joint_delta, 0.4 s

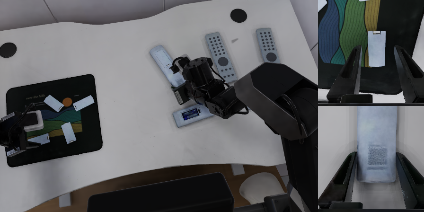R joints 27 128 -54 -30 -6 1, 418 -120 18, 58 25 -77, 40 -92 0, 49. L joints 9 116 -59 27 -21 90, 311 318 49, 6 -34 -94, -99 -15 -1, 41. Camera 102 -1 778, 32 -5 -95, -15 -99 0

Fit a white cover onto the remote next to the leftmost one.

R496511500487507496489 L520503501497497512501
